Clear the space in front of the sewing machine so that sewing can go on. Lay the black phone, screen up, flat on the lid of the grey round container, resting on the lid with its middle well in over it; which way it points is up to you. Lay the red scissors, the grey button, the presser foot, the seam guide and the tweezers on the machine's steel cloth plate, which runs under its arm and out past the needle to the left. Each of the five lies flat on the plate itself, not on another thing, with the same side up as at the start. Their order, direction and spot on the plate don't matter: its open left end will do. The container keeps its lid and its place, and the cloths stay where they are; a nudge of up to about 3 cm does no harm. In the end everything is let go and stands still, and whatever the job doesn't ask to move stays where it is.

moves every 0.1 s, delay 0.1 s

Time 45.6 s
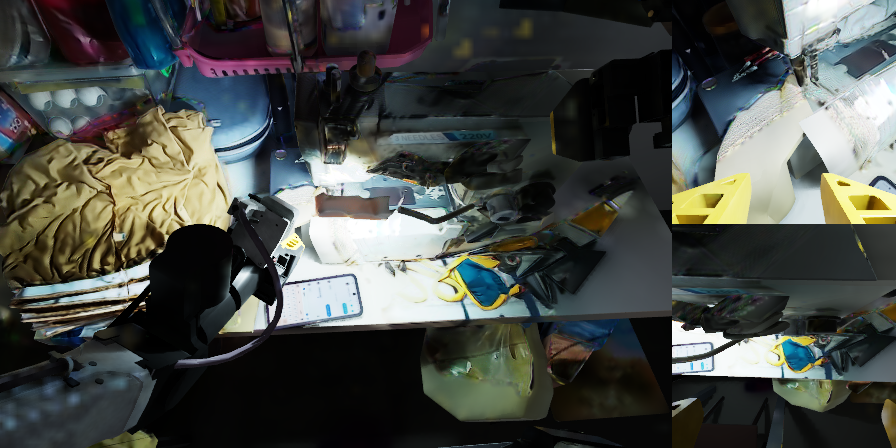C561 R564567308496587548600499509094 L485623313539542582586513451035

L511545482495484503505
L511542486496483503500
L512539490497483504500
L515531497498484503500
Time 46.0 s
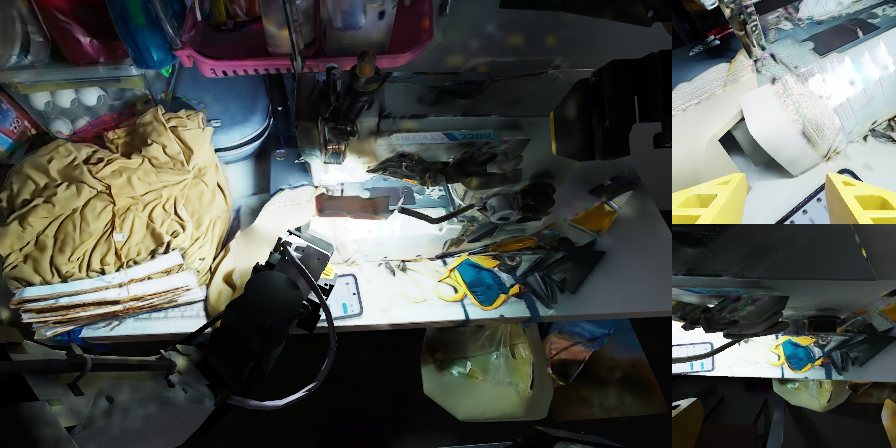C561 R564567308496587548600499509094 L496635306531545583590513459039

L519524503500484502500
L520523504501485501505
L520527503500485503505
L519529503499486504500
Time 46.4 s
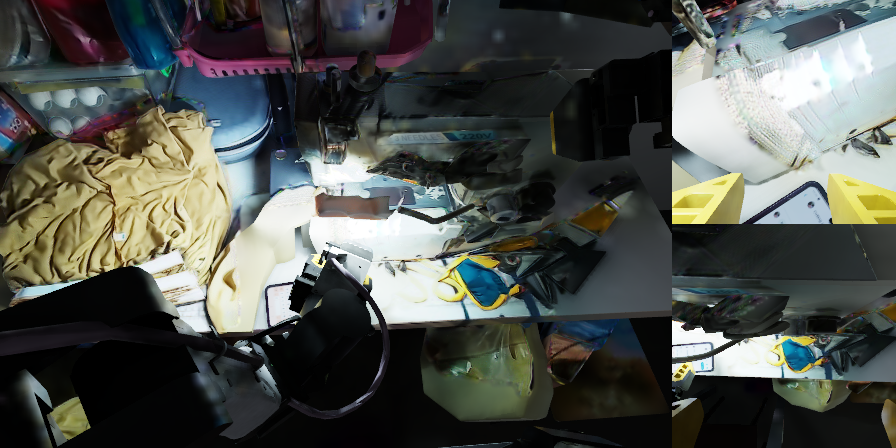C561 R564567308496587548600499509094 L506639307525544586593513467043

L520527504499486503500
L521526505500487502500
L521527506500488502500
L520528506500488503500
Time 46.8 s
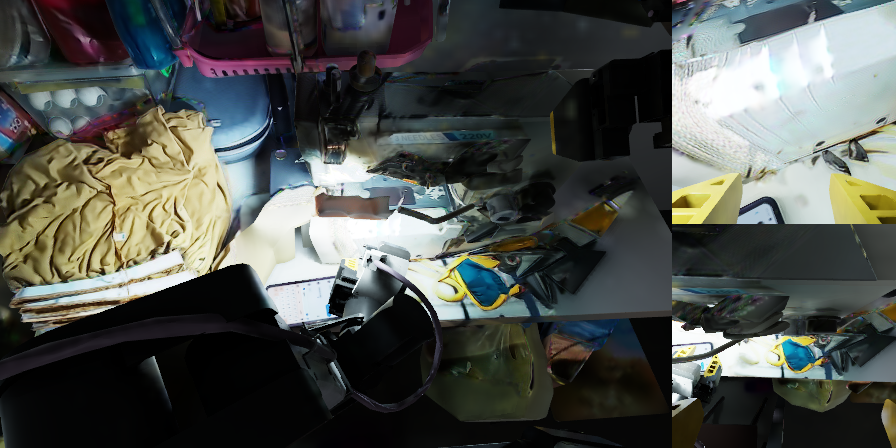C561 R564567308496587548600499509094 L518644309516545588596514475044

L518528505500489503500
L510524503500491503500
L506523502500492503500
L503523502500492504500
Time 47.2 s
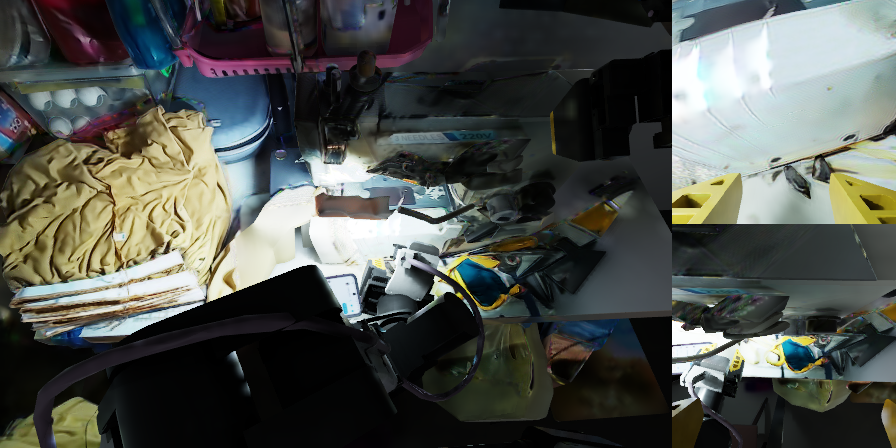C561 R564567308496587548600499509094 L527647311510546588597513482044

L504524502500493504500
L502524500500494504500
L498523499500495505500
L497523499500496505500
